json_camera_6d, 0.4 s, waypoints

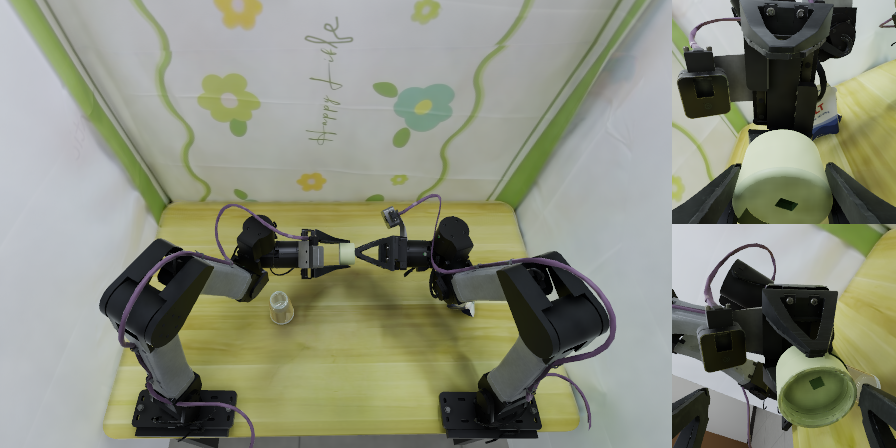R 49 59 804, -100 -3 -1, -1 7 100, 84. L 16 63 821, 100 0 7, 1 99 -12, 46. Camera 908, 2 -56 -83
{"right": {"position": [0.049, 0.059, 0.804], "rotation": [0.024, -0.997, 0.072, -0.014, 0.072, 0.997], "gripper": 0.084}, "left": {"position": [0.016, 0.063, 0.821], "rotation": [0.068, -0.125, -0.990, 0.007, 0.992, -0.125], "gripper": 0.046}}

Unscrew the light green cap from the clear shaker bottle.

{"right": {"position": [0.055, 0.066, 0.807], "rotation": [0.016, -0.996, 0.085, -0.006, 0.085, 0.996], "gripper": 0.086}, "left": {"position": [0.020, 0.067, 0.811], "rotation": [0.037, -0.088, -0.995, -0.020, 0.996, -0.089], "gripper": 0.027}}
